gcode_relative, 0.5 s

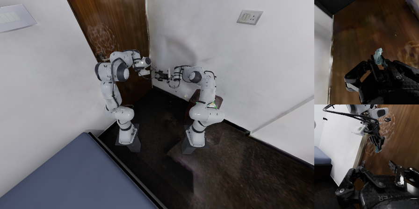R 644 91 236, -9 97 22, 94 1 34, 75. L 670 313 311, 59 52 -62, -56 81 15, 24. Camera -458 3 1034, 62 4 -79, 4 -100 -2

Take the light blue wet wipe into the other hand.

T1 G91 G1 X0.0 Y0.0 Z0.0 A0.0 B0.0 C0.0 S74.9
T2 G91 G1 X-17.9 Y-87.6 Z-29.8 A-17.6 B11.0 C-23.3 S0.2
